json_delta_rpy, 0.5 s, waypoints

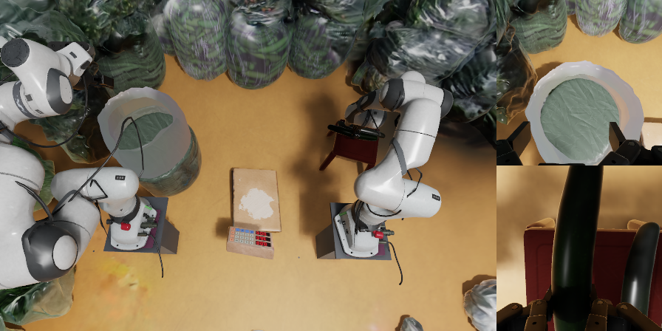R 558 -610 325, -1 1 -100, 97 -25 -2, 40. L 354 532 907, 50 -1 -87, 1 -100 2, 88. Camera -299 -1 1665, 43 0 -90, 3 -100 2

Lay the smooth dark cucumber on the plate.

{"right": {"position": {"x": 6.2, "y": 6.3, "z": 9.1}, "rotation": {"roll": -0.5, "pitch": -0.8, "yaw": -1.4}, "grip": 0.00}}
